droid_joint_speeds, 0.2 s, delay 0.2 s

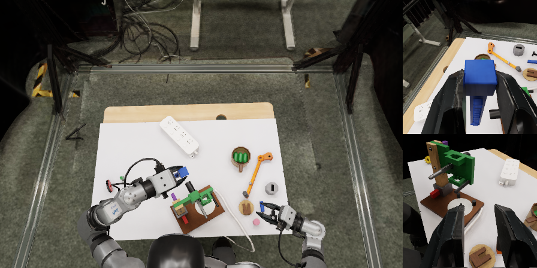R joints 6 -66 20 27 68 -41 78, 193 -239 219, 44 86 -24, 89 -45 0, 27. L joints -64 56 -7 -37 -75 75 -7, 281 15 384, 49 -77 -41, -87 -41 -26, 26. Camera 65 -42 1196, 38 0 -92, -3 -100 -1

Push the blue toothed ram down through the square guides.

[0.00, 0.00, 0.00, 0.00, 0.00, 0.00, 0.00, 0.65, -0.06, 0.06, -0.61, -0.06, -0.53, -0.67, 0.77, 1.00]
